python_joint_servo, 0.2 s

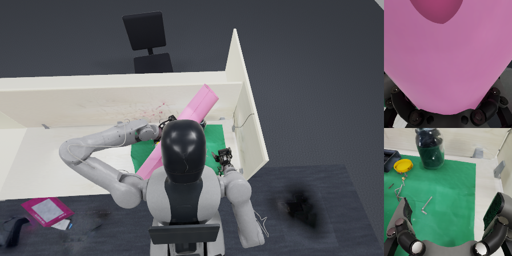R joints -132 -73 97 -126 -76 -7 -1, 325 -253 140, 95 20 -24, 21 -98 0, 120. L joints 123 39 -137 -128 -34 -2 -33, 327 49 350, 16 -60 -78, -84 -50 21, 111. Camera -178 -27 1397, 48 -2 -88, -5 -100 0
right.servo_j([-2.306, -1.268, 1.696, -2.195, -1.322, -0.119, -0.022])
right.gripper.move(0.120)
left.servo_j([2.139, 0.679, -2.390, -2.236, -0.593, -0.037, -0.578])
left.gripper.move(0.111)

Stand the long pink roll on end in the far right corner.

right.gripper.move(0.121)
left.servo_j([2.152, 0.772, -2.485, -2.179, -0.628, -0.017, -0.488])
left.gripper.move(0.070)
